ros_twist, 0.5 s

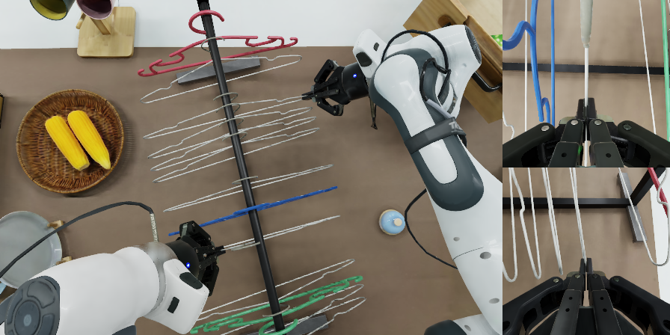R 760 -138 133, 5 67 -74, 99 9 14, 4. L 410 70 248, 8 -40 -91, -97 -24 2, 3. Camera 467 2 874, 16 0 -99, -2 -100 0

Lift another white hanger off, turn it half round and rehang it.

right_twist: {linear: {x: 0.000, y: 0.001, z: 0.000}, angular: {x: 0.00, y: -0.01, z: 0.00}}
right_gripper: {position: 0.000}
left_twist: {linear: {x: 0.007, y: -0.024, z: -0.047}, angular: {x: 0.00, y: 0.00, z: 0.00}}
left_gripper: {position: 0.000}
